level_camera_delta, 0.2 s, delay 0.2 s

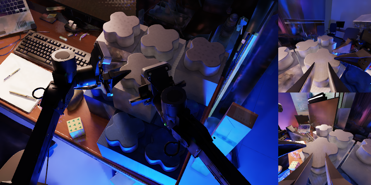R 20 621 447, -37 20 91, 93 -1 38, 32. L -49 612 475, 92 15 37, 37 -2 -93, 33. Camera 994, -1 85 53, 100 1 0

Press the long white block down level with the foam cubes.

R497513498497498499468 L500517503499500500467
